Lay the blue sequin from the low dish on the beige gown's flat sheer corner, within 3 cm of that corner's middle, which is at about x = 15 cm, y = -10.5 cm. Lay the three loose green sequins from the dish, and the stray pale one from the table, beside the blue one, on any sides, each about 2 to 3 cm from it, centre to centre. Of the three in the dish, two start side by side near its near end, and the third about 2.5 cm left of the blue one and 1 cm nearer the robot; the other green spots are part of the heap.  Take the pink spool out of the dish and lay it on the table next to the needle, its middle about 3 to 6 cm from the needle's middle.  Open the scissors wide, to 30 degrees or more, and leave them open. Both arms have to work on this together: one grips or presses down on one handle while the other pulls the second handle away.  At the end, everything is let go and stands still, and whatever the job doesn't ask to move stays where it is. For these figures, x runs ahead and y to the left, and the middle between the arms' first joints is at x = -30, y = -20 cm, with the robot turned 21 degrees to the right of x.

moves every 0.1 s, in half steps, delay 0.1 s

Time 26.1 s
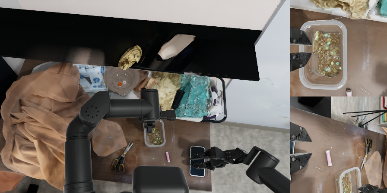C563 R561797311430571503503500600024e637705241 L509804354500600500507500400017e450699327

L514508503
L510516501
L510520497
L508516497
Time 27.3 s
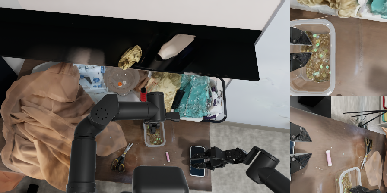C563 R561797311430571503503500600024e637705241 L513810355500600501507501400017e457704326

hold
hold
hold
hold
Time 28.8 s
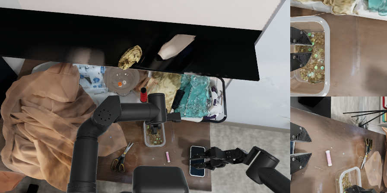C563 R561797311430571503503500600024e637705241 L515814355500600500508500400017e459707326

L502518500e504524498
L502512500e502520498
L504506494
hold
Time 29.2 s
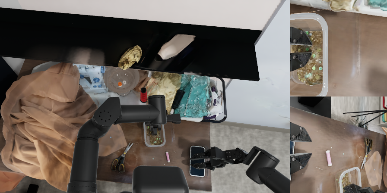C563 R561797311430571503503500600024e637705241 L515817355500600500507500400017e459710326

hold
hold
L500500500500498500489
L500500500500498500489
L500500500500500500492
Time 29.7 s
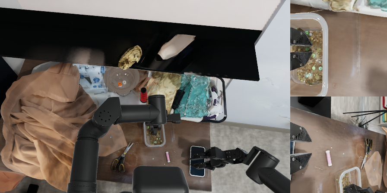C563 R561797311430571503503500600024e637705241 L515817355500600499508499400011e459710326

hold
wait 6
L498470500
L496442500
L470426506
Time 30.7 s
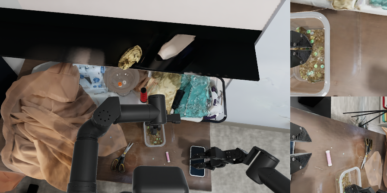C563 R561797311430571503503500600024e637705241 L515814354500600499507499400007e457708326

L440428502
L422458503
L430484501
L428502499
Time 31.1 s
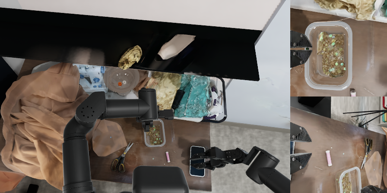C563 R561797311430571503503500600024e637705241 L503803354500600499508499400007e445700326

L456500501
L456504501e468482494
L446508498e457480491
L420512502
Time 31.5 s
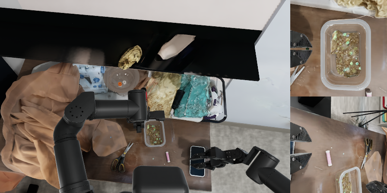C563 R561797311430571503503500600024e637705241 L493804353501600499507499400007e436698325

L454508501
L456508497
L446510496
L424516495
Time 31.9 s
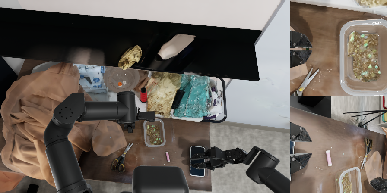C563 R561797311430571503503500600024e637705241 L481807353500600500507500400007e427697323

L456510495
L458512495
L454514495
L444516492
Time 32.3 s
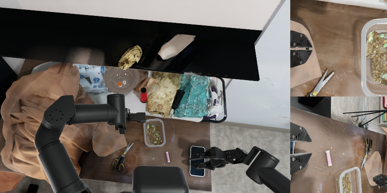C563 R561797311430571503503500600024e637705241 L470810353500600500507500400007e419696319

L458512493
L474506498
L484512497
L490516499
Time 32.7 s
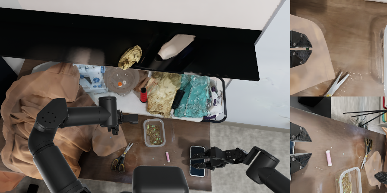C563 R561797311430571503503500600024e637705241 L463812352500600500507500400007e413697317

L490518497
L490516497
L492514497
L492514499
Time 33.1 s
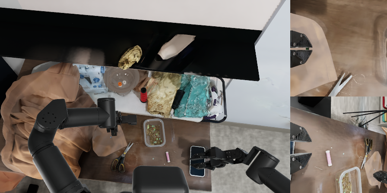C563 R561797311430571503503500600024e637705241 L461815352500600500507500400007e413698316

L492514499
L492514499
L494508500
hold
